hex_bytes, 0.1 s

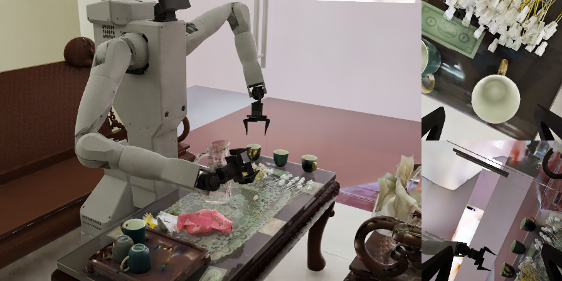R 157 656 1582, 79 -16 59, 36 91 -23, 89. L 233 767 2210, -5 91 -40, -99 0 13, 88. Camera 912, 0 34 94, 100 0 0

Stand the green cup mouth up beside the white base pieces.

80080080080080080000180C7F57FA800800800003
